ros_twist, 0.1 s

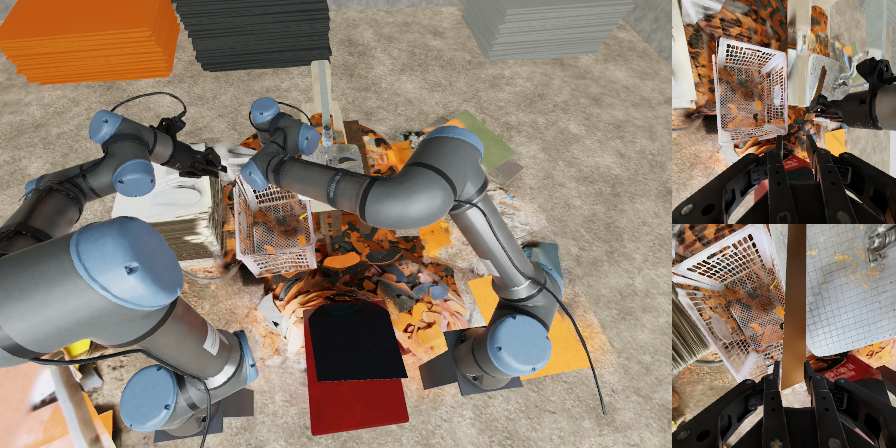R 615 106 52, -4 -4 -100, -36 -93 5, 30. L 576 281 195, 22 -52 -83, 1 -85 53, 31. Camera -74 17 934, 50 -6 -86, -13 -99 0

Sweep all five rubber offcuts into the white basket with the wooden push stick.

right_twist: {linear: {x: -0.130, y: -0.218, z: 0.053}, angular: {x: 0.00, y: 0.01, z: 0.65}}
right_gripper: {position: 0.000}
left_twist: {linear: {x: 0.000, y: 0.000, z: 0.000}, angular: {x: 0.00, y: 0.00, z: 0.00}}
left_gripper: {position: 0.031}
